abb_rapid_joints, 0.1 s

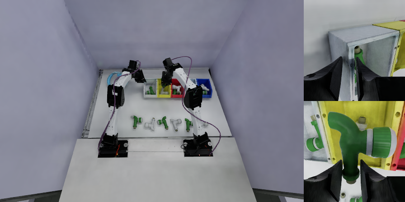R joints 22 137 134 -65 -3 29, 476 -79 119, 33 20 -92, -6 -97 -23, 28. L joints -14 140 125 -38 23 -27, 550 93 79, 45 -50 -74, -3 -84 54, 22. Camera -197 32 965, 52 -1 -86, -1 -100 0
T_ROB_R: MoveAbsJ [22.2,136.9,134.2,-64.6,-3.1,29.0], vmax, fine, tool0;
T_ROB_R: g_MoveTo 28.2;
T_ROB_L: MoveAbsJ [-13.6,140.5,124.7,-37.6,22.6,-27.2], vmax, fine, tool0;
T_ROB_L: g_MoveTo 21.6;

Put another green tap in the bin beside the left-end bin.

T_ROB_R: MoveAbsJ [23.1,139.4,141.3,-66.5,-0.1,31.3], vmax, fine, tool0;
T_ROB_R: g_MoveTo 9.5;
T_ROB_L: MoveAbsJ [-13.4,140.6,124.6,-37.5,22.4,-27.0], vmax, fine, tool0;
T_ROB_L: g_MoveTo 2.4;
